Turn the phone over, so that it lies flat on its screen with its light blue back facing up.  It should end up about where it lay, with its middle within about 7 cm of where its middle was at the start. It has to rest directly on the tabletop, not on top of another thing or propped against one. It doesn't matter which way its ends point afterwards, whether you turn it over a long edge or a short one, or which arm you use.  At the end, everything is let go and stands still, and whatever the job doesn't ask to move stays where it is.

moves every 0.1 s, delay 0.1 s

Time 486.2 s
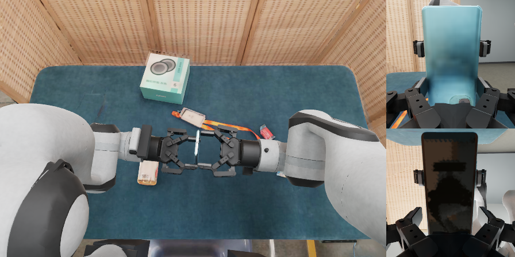C568 R506664299401501511489500401085e560563226 L506676299599502489489500401072e443568251

R539500501500507501500 L500499499501499513490
R539500503500509501500 L500497493501500517490
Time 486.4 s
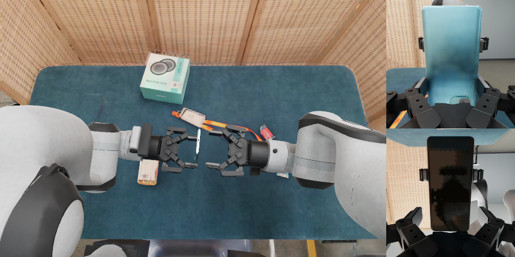C568 R513664300401501516484500401085e561563226 L506678301599509491492499400072e442567248

R539501505500510501500 L499497488501501520490
R530501502500508500500 L499500487501501517490
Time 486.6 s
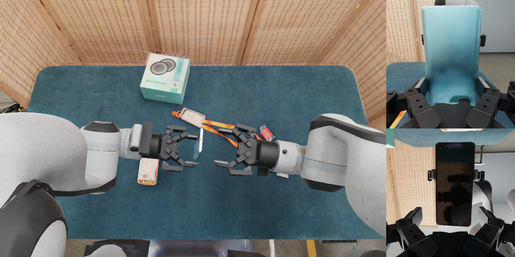C568 R518664301402501520480500402085e562563226 L506678300598518492492498400072e438564242

R532501507500510501500 L499499486502501518490
R534501513500512501500 L498502484502501520490
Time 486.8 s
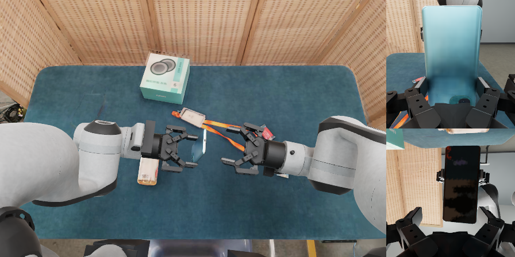C568 R523664303403501524476500403085e563563225 L505677299596526493493498400072e435562236

R527501511500510501500 L498504486501502517490
R525500517500512501500 L498504484501502519490
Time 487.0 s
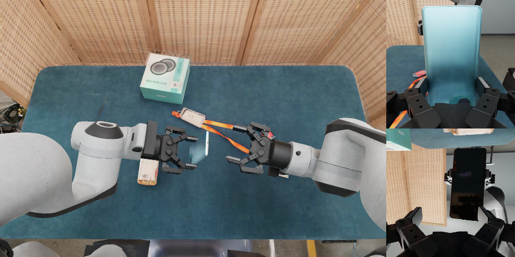C568 R527664304404501529471500404085e564563225 L505678298593536494494498400072e432561231

R523500524500513501500 L497506483501501522490
R516501521500511501500 L495510480501501526490
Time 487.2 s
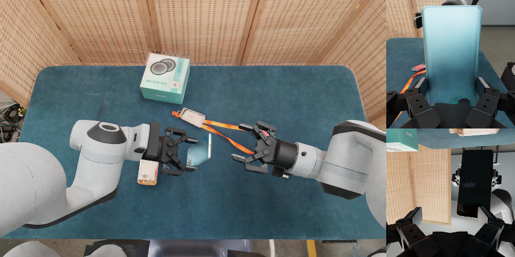C568 R531663307406500534466500406085e565563225 L504680296587548494495497400072e429560224

R511503515500508500500 L496510477502501527490
R507505509500505499500 L495510475502501527490
